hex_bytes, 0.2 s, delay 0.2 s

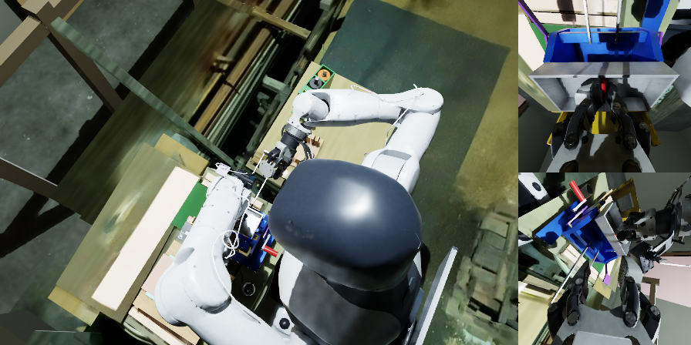R 36 1071 334, -48 46 -75, -61 -79 -9, 51. L -79 1123 216, 0 100 0, 88 0 -47, 6. Camera 1337, 0 95 31, 100 0 0

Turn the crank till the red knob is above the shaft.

8227DB80C84780977B9F88017FE8067F98037FFFFF
